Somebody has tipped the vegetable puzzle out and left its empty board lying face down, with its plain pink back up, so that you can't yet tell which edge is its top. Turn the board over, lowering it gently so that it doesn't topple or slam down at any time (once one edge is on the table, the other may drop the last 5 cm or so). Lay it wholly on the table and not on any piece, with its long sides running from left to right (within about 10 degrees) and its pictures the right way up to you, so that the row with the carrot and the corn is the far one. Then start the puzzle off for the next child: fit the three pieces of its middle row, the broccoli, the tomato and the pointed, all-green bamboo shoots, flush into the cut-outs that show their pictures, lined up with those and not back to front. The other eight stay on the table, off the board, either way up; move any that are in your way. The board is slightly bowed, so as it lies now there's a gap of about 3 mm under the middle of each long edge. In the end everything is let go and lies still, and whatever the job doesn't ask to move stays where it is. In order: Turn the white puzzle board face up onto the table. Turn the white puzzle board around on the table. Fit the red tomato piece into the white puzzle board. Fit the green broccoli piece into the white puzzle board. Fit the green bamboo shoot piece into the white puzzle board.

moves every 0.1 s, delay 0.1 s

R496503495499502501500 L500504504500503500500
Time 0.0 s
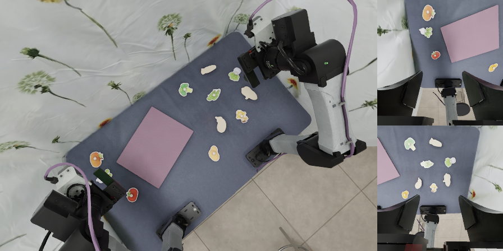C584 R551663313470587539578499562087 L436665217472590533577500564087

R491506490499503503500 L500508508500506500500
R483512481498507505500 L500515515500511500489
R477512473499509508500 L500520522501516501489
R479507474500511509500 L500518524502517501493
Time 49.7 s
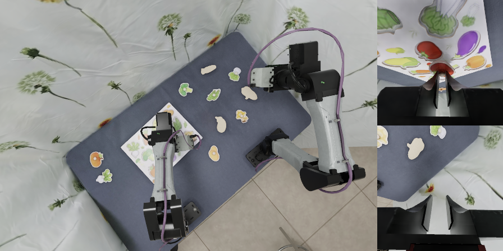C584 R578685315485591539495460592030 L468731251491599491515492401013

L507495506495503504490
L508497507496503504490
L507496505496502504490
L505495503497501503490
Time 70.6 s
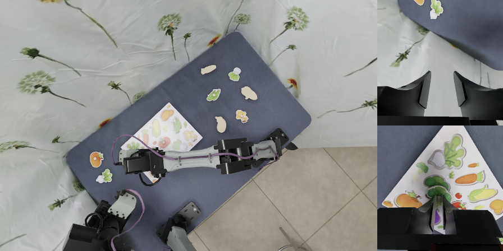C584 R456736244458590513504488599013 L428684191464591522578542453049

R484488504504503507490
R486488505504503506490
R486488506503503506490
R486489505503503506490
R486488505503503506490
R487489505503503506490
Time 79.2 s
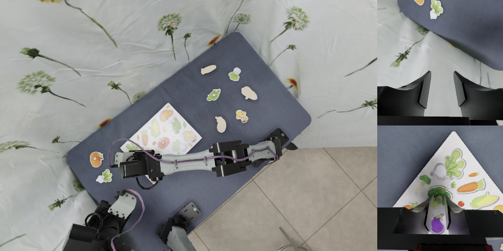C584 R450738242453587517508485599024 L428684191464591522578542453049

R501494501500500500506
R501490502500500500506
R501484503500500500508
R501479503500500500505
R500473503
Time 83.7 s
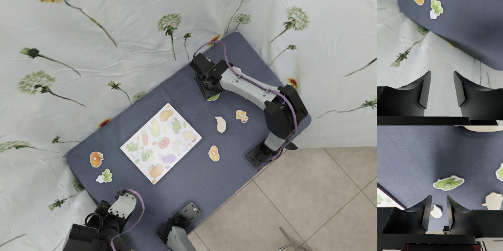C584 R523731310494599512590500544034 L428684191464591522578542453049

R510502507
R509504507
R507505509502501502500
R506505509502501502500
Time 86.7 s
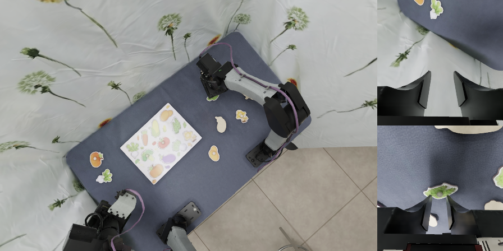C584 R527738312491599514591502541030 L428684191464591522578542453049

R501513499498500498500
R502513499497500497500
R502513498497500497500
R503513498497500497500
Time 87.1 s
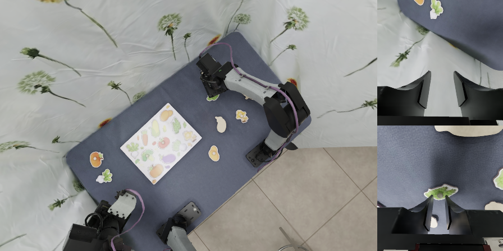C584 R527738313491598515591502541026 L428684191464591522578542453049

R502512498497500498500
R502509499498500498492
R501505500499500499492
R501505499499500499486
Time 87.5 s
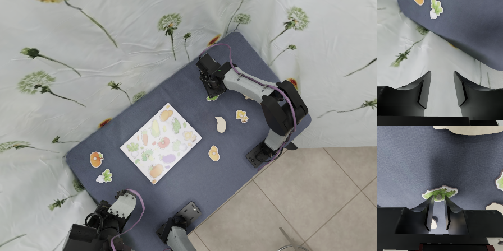C584 R528740313492599513591502541021 L428684191464591522578542453049

R499505498499500499488
R499505498499500499489
R500505498499500499491
R501505499499500499495
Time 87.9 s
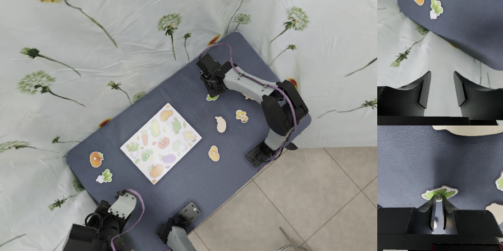C584 R527740313492599513591502541013 L428684191464591522578542453049

R500505499499500499495
R500501498499500499495
R500498498
R499486497
R497474496499498499490
R489467488499493499490
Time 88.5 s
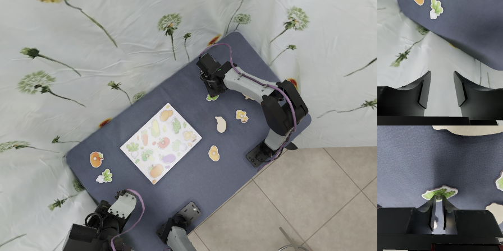C584 R527739313492599513591502541013 L428684191464591522578542453049

R481463482498488500490
R474470470497481500490
R471476465496478500490
R479482471497482499490
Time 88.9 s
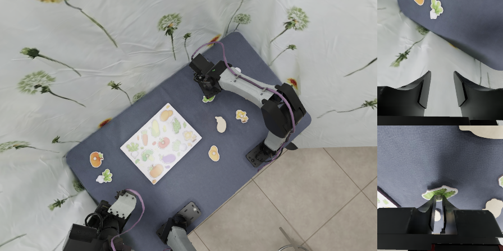C584 R521733308491599511586502552013 L428684191464591522578542453049

R479486472496482499490
R478489471496481499490
R482491475496484499490
R478490471496481499490
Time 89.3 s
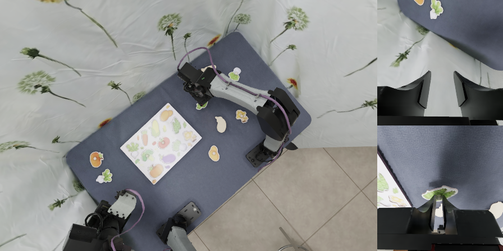C584 R512731300489599506574504567013 L428684191464591522578542453049

R476489470495480499490
R479490475496483499490
R478490471496481499490
R478490469495480499490
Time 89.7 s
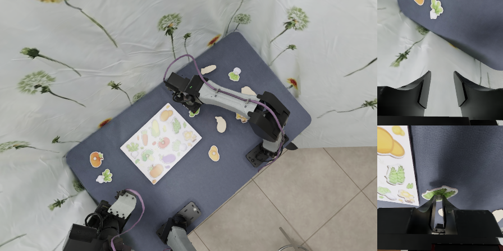C584 R504731293488599501561506579013 L428684191464591522578542453049

R482490474496483499490
R480490470495481499490
R479489468495480498490
R482489474496483498490
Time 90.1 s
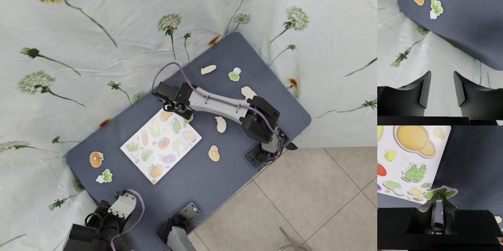C584 R496730285488599496545509589013 L428684191464591522578542453049

R483490471496482498490
R487491473496483498490
R486491475496484498490
R488494477496485498490
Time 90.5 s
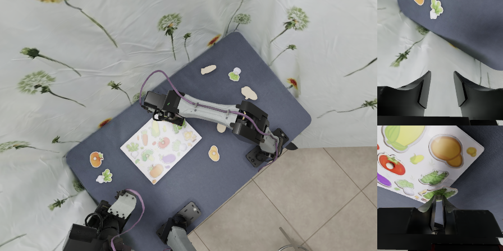C584 R488730278489599492529511595013 L428684191464591522578542453049

R491496481496487498490
R495497485497490497490
R499499491497493498490
R501500494498496498490
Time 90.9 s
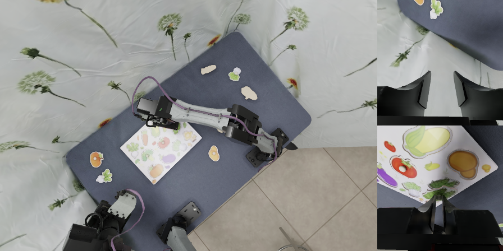C584 R483732274491599489519513597013 L428684191464591522578542453049

R503500495498497498490
R502502497498498499490
R502502497
R501503498
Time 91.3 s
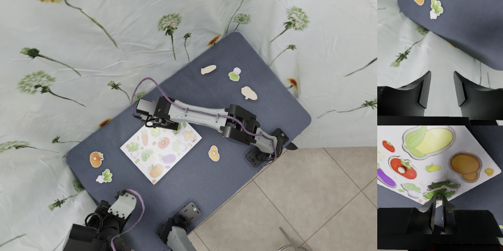C584 R484733274492599488517513598013 L428684191464591522578542453049

R500502496
R501502496
R502501496
R502500496
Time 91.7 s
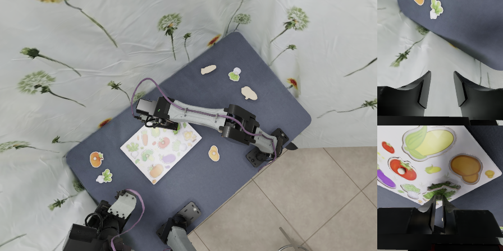C584 R483734274492599488516513598013 L428684191464591522578542453049

R502499496
R502499496
R503499496
R503500497
R503499498
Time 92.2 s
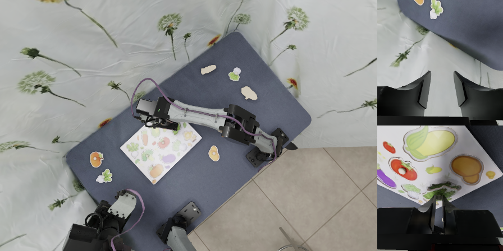C584 R483734274492599487516514598013 L428684191464591522578542453049

R501498500
R501498500
R501498500
R501498500
R501498500
R501498500
R500498500
R500498500
R500498500
R501501501500500499490
R501504502500499498490
R501506503
R501508503
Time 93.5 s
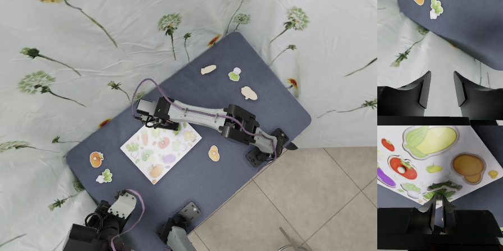C584 R484734273493599486515515598013 L428684191464591521578542453049

R500508503
R500508503
R500509503500500498490
R500511503
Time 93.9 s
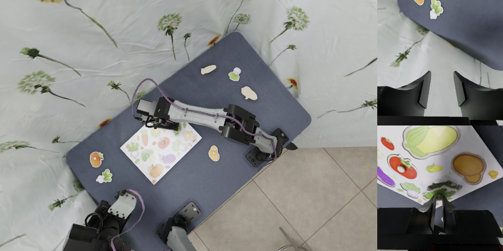C584 R484734273493599486514515598013 L428684191464591521578542453049

R500512503
R499510503500500498490
R498505503
R498503503
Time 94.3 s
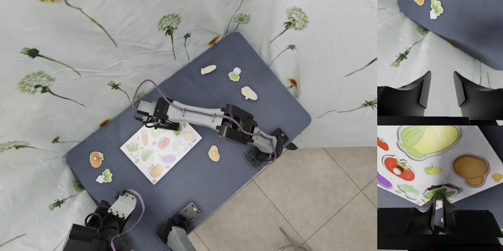C584 R485737273496599486514515598013 L428684191464591521578542453049

R497502503
R497501503
R497501503
R497501503
R498502503
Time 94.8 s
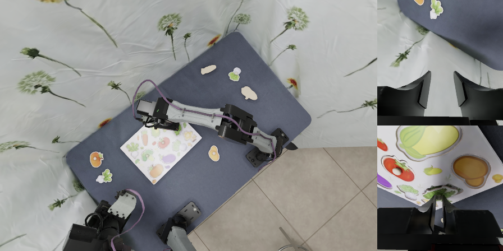C584 R485737273496599485514515598013 L428684191464591521578542453049

R499502503
R499501502
R499501502
R499501502
R499501502
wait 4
R499501503
R498501505
R498501508
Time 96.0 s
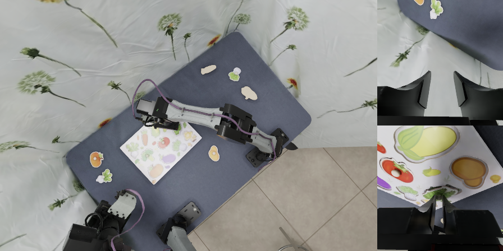C584 R484738274496599485514515598013 L428684191464591521578542453049

R498501509500500501490
R499501506
R500501502
hold
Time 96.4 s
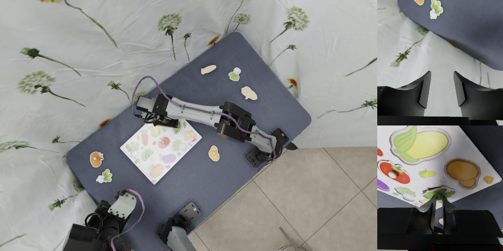C584 R484738276495599485515515598013 L428684191464591521578542453049

hold
R500500501500500500514
R500500501500500500513
R500500501500500500510
hold
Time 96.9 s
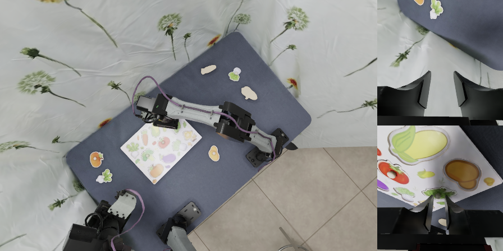C584 R484738277495599485515515598025 L428684191464591521578542453049

R499497499
R499497499
R499493498501500501505
R499489497501500501505
R500484497501500501508
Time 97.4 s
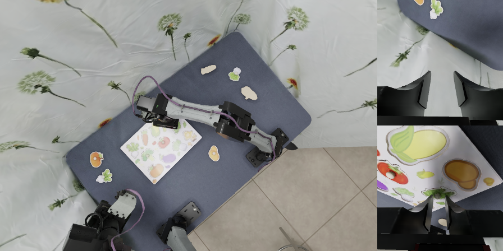C584 R484739277496599485515515598028 L428684191464591521578542453049

R500478497501500501505
R502469497500500500511
R503462496500500500508
R506457496500500499513
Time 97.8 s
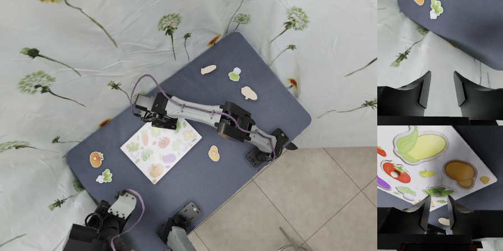C584 R482735277494599486514515598039 L428684191464591521578542453049

R509456494500500498509
R510465494500500498505
R511474494
R511482494
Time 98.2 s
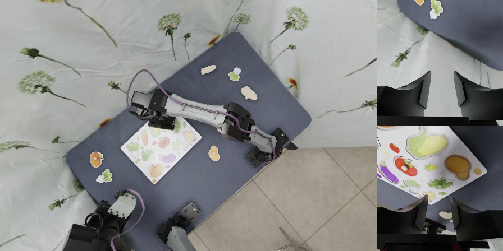C584 R481727278493599486514515598049 L428684191464591521578542453049

R509483495
R507483496
R506483496
R505484497
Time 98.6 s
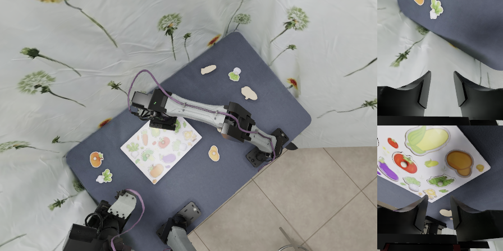C584 R483727277496599485515516598049 L428684191464591521578542453049

R503487498
R501492498
hold
R501504499
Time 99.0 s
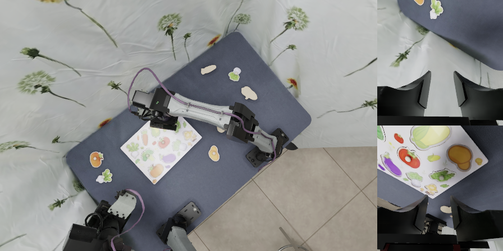C584 R484722277494599486514515598049 L428684191464591521578542453049

R500504500
R500504501
R500504500
R500504500
R500504500
R500504500
R500504500
R500504500
R495505493500499502500
R490507486501498504500
R481508475503496509500
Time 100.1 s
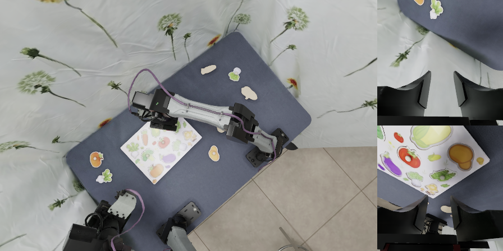C584 R484723276495599486514515598049 L428684191464591521578542453049

R473506468504495514500
R468501466505495517500
R462495468506495521500
R459494470506496522500
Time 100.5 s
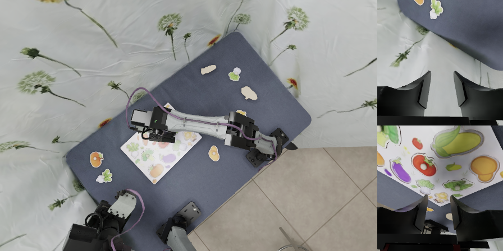C584 R480729264491599488507513599049 L428684191464591521578542453049

R459495470506496522500
R466495478505498519500
R468494480504498518500
R468492482504498517500
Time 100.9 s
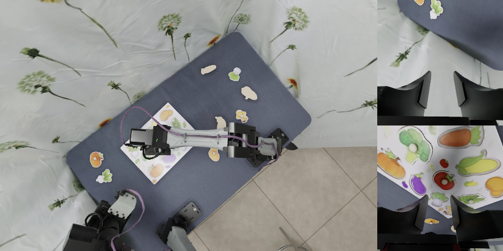C584 R473731253479597491499509600049 L428684191464591521578542453049

R468490483504498517500
R471489483503498516500
R475490485503498514500
R479489491502499513500
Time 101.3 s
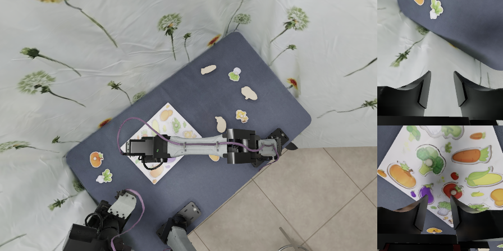C584 R468732247471595494495505600049 L428684191464591521578542453049

R479488494502500512500
R482488495501500511500
R481487494501499511500
R482488492501499511500
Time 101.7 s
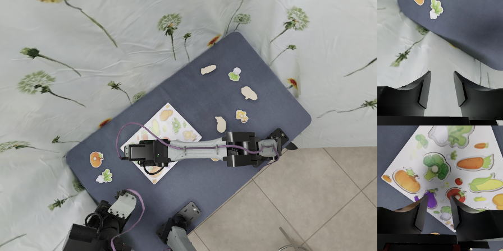C584 R465733245466594495494503600049 L428684191464591521578542453049

R483489492501499510500
R484488493501499510500
R485488496501500509500
R487488499501500508500
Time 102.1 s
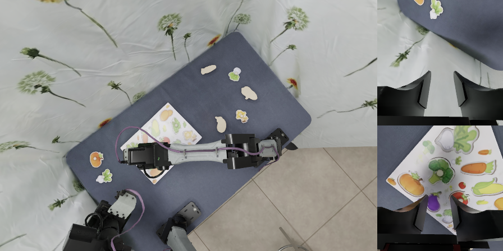C584 R463733242464593495492502600049 L428684191464591521578542453049

R488488500500500507500
R488488500500500507500
R488488500500500507500
R489488500500500507500
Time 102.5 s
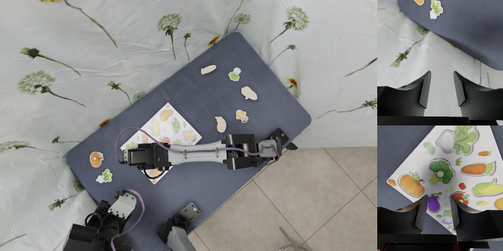C584 R463733242463593495492502600049 L428684191464591521578542453049

R490488500500500506500
R493490500500500505500
R495493500500500503500
R498497500
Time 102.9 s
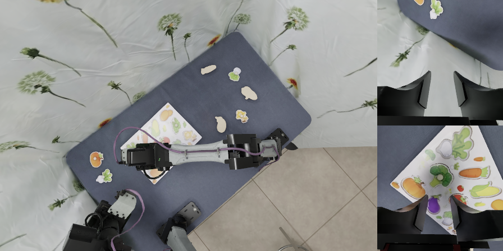C584 R460731242458591495492501600049 L428684191464591521578542453049

hold
hold
hold
hold
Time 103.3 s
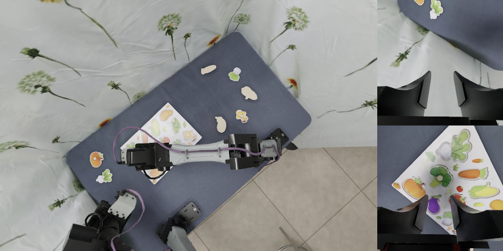C584 R460730242457590495492501600049 L428684191464591521578542453049

hold
hold
hold
hold
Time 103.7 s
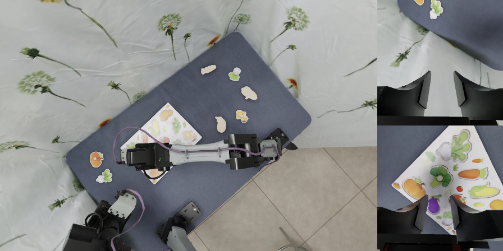C584 R460730242457590495492501600049 L428684191464591521578542453049

hold
hold
hold
hold
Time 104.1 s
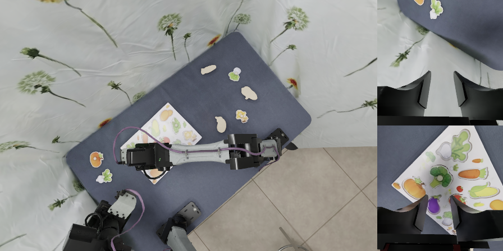C584 R460730242457590495492501600049 L428684191464591521578542453049

done
